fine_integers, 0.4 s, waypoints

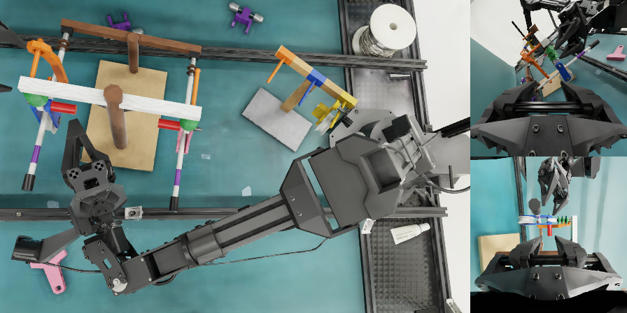R -12 84 166, 93 37 0, 0 0 100, 32. L 83 177 175, -26 -92 -29, -77 38 -52, 60. Camera -171 -3 758, 22 -22 -95, -3 -97 22
-1170,8432,16551,10069,14790,14823,3161,8256,17683,17463,7422,-19406,12383,5988

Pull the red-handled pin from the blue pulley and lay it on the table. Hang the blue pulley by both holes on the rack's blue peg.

-1469,8745,16948,9993,14859,14917,3294,4970,17686,13917,10376,-16685,11272,6226
